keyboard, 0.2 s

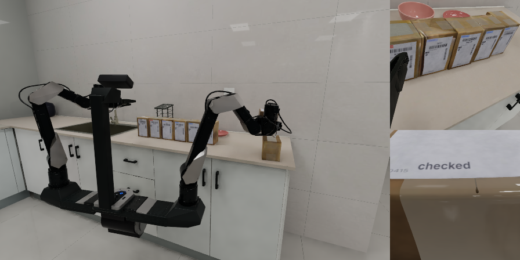R 370 179 977, 29 1 96, 95 14 -29, 86. L -382 99 1159, 83 4 56, 55 -24 -80, 105. Camera 371, 0 22 97, 100 0 0

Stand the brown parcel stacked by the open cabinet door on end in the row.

R> a23 r11 w6 i1 q1 j5 x24 L> d18 f6 w2 k4 e1 l4
